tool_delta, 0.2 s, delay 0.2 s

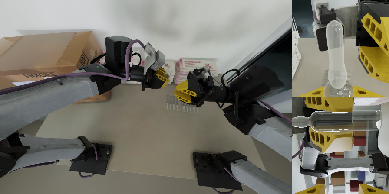R 104 268 167, -99 1 14, 1 100 -2, 28. L 67 269 221, 97 24 -5, -4 -3 -100, 18. Camera 555, -3 88 47, 100 4 0

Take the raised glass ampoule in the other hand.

R500500500500500500501 L501499500506505545494
